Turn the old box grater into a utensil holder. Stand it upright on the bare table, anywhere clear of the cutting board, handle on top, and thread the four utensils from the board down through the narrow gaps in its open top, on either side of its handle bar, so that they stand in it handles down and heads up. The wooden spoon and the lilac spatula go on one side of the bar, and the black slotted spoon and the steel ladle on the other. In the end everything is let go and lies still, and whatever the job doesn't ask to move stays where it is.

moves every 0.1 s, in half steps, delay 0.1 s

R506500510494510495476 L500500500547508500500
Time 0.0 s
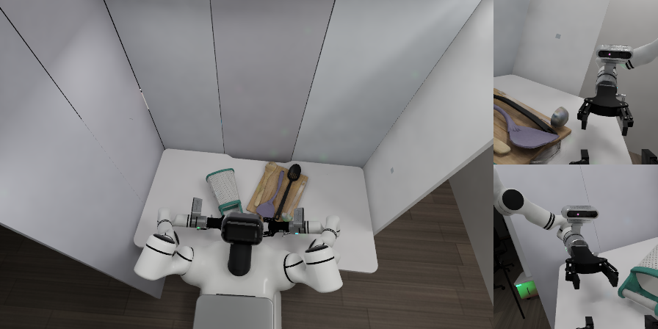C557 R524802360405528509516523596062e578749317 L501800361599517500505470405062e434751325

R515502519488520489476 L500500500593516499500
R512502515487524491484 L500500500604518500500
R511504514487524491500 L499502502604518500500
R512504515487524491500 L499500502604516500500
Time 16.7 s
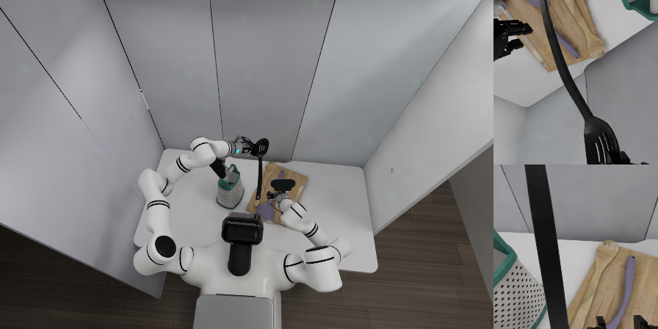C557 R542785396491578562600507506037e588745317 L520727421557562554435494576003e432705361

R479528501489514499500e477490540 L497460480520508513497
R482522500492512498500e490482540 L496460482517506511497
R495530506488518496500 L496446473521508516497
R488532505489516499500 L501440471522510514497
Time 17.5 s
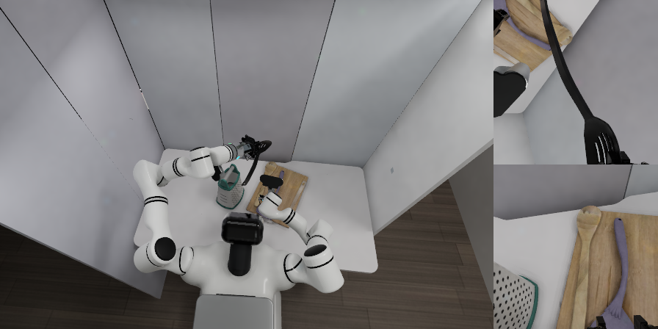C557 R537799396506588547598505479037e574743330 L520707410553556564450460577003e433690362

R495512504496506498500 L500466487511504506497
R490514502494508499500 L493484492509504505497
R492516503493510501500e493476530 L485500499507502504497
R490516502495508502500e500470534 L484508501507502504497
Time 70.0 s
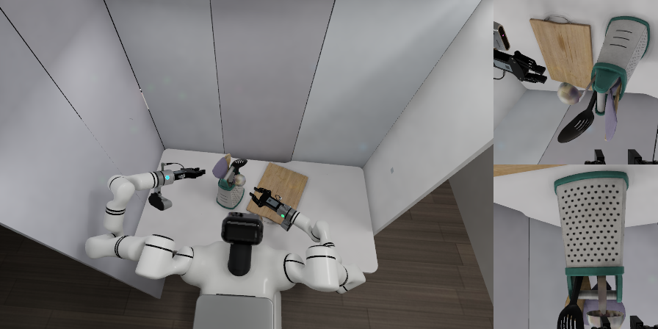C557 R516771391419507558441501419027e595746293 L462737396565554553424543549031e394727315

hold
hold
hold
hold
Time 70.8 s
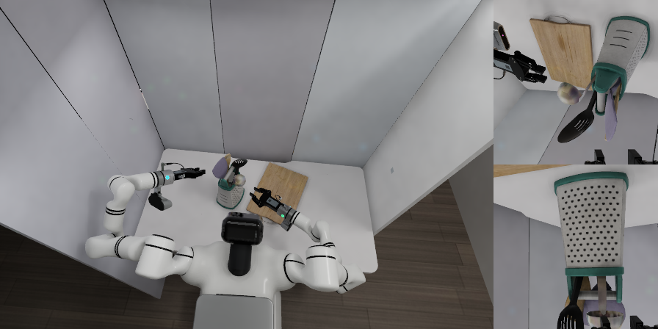C557 R516771391419507558441501419027e595746293 L462737396565554553424543549031e394727315

hold
hold
hold
hold
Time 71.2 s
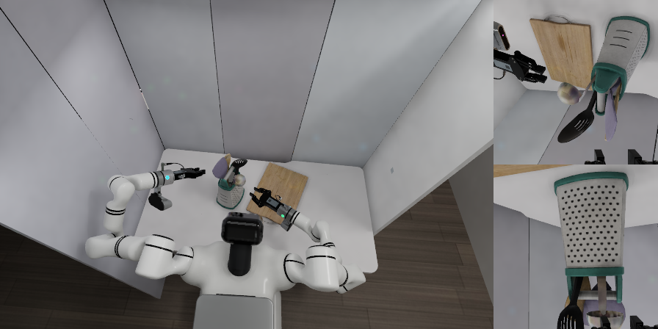C557 R516771391419507558441501419027e595746293 L462737396565554553424543549031e394727315

done
